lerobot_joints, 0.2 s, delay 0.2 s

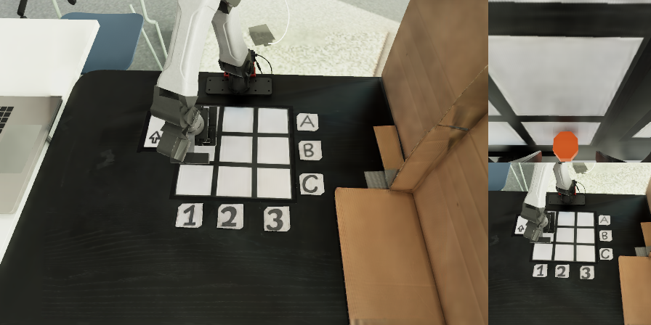R joints -23 106 60 -70 11 -20, 136 -109 34, -46 0 -89, 0 -100 0, 64. Camera 679 21 699, -51 0 -86, -2 100 1
{"j1.pos": -23.1, "j2.pos": 106.5, "j3.pos": 60.4, "j4.pos": -69.6, "j5.pos": 10.7, "j6.pos": -20.4, "grip.pos": 86}

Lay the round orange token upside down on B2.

{"j1.pos": -29.1, "j2.pos": 84.3, "j3.pos": 52.9, "j4.pos": -65.0, "j5.pos": 2.9, "j6.pos": -29.0, "grip.pos": 85}
